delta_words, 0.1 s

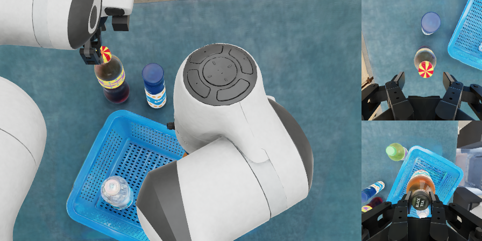R 37 712 165, 0 100 -1, 4 -1 -100, 28. L -163 806 416, 0 100 0, -2 0 -100, 64. Camera 1081, 0 95 30, 100 0 0

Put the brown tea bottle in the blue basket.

R left 6 down 14 near 29 tipaway 0 close 28 L right 0 tipaway 0 open 1
